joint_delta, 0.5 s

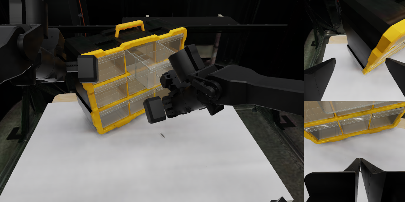R joints 32 77 58 -29 5 11, 322 -44 163, 61 29 -74, 35 -93 -7, 1. L joints -1 69 73 -44 -1 0, 351 225 272, 77 0 -64, -1 -100 -1, 85. Camera -106 40 538, 78 -7 -62, -8 -100 0

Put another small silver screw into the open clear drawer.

R490443520446501513499
